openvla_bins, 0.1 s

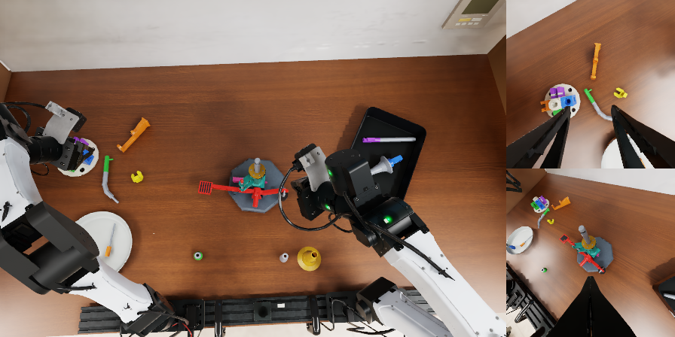R 93 37 720, -52 -16 84, 78 -48 39, 0. L -429 -53 816, 21 -12 97, 89 43 -14, 55. Camera 903, 0 -37 -93

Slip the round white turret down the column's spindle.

128 128 128 128 128 128 0 111 136 133 128 125 121 152
